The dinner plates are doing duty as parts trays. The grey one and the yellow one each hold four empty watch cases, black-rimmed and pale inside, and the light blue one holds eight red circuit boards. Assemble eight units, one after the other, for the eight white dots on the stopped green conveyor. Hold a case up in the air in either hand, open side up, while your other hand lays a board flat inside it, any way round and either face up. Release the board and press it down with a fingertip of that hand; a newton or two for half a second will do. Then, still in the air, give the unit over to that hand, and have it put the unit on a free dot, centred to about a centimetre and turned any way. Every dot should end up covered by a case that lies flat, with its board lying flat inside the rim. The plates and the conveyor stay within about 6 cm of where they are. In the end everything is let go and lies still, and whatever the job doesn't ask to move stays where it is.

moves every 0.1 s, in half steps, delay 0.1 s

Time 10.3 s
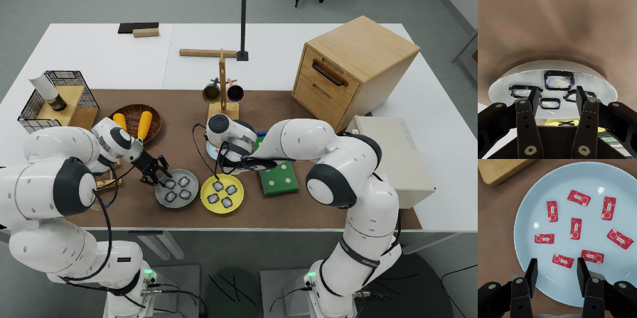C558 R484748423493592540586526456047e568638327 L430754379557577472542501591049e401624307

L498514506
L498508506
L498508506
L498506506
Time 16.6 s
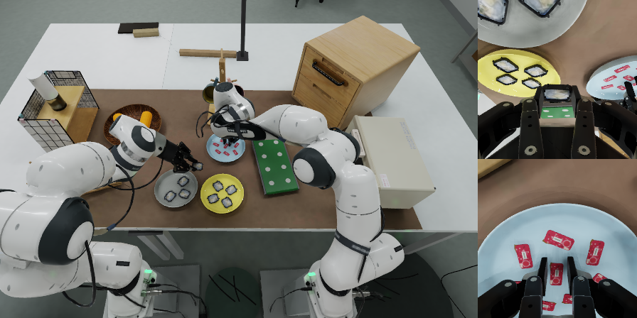C558 R494759433500600498587499451025e566655346 L462735388565576499501501600037e406622288

R504512502 L507482482
R504512502 L502486486
R504510500 L498492492
R504510498 L496496498
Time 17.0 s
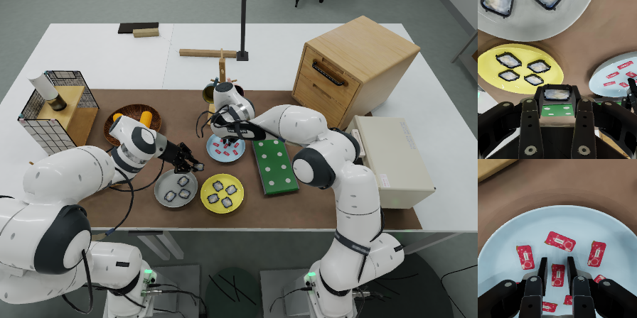C558 R493759434500600499587500451025e566655346 L463733385565576500499500600037e405622285

R504510498
R504510498 L500502504
R504510498 L502504504
R504510498 L502504504
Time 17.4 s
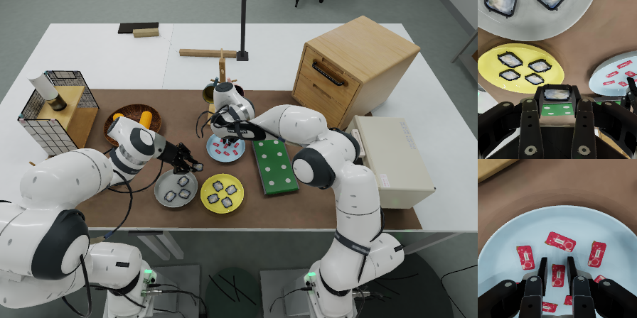C558 R493759434500600499587500451025e566655346 L463732385565576501499500600037e405622283

R504510498 L502504504
R504510498 L502504504
R504510498 L502504504
R504510498 L502502504
R504510498 L502500504
R504510498 L502498506
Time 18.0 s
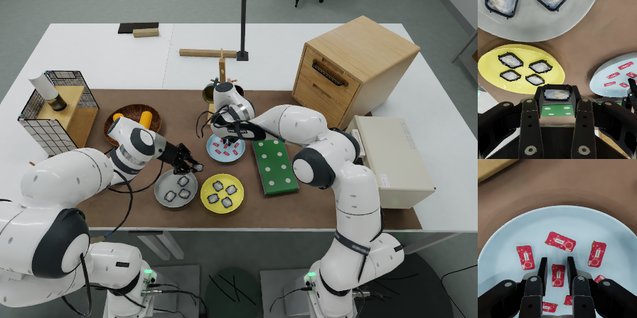C558 R493759434500600499587500451025e566655346 L463733385565576500499501600037e405622284

R504510498 L502498506
R504510498 L502498504
R504510498
R504510498
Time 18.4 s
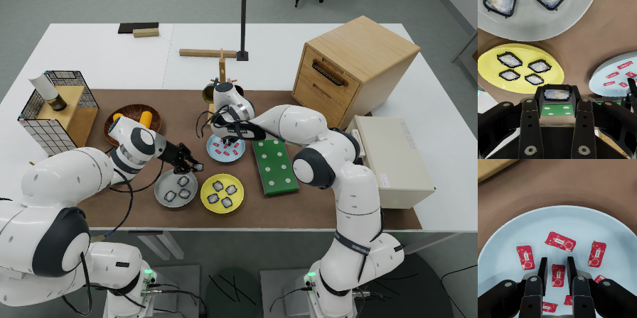C558 R493759434500600499587500451025e566655346 L463733385565576500499501600037e405622284

R504510498
R504510498
R504510498502500498476
R504510498502500498476
R506510498502500498477
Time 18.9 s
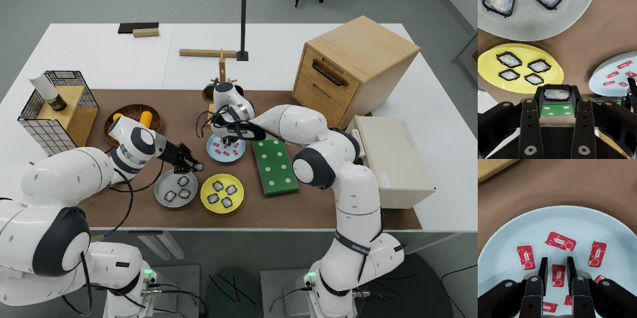C558 R493759434499600500587500451013e566655346 L463733386565576500499500600037e405622284

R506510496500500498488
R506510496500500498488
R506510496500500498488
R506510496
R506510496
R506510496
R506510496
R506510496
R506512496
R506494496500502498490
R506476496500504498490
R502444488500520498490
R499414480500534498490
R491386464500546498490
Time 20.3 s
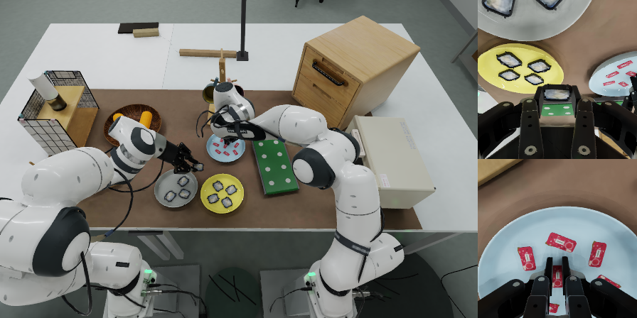C558 R493758434499600500585501448013e566655346 L463733386565576500499500600037e405622284

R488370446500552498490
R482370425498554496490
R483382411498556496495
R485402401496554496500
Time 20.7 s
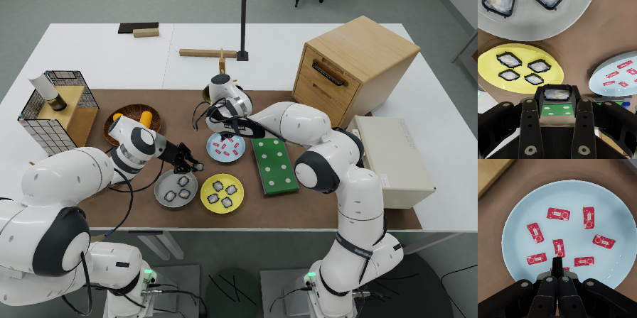C558 R489744430498600501570502429001e566650341 L463733386565576500499500600037e405622284

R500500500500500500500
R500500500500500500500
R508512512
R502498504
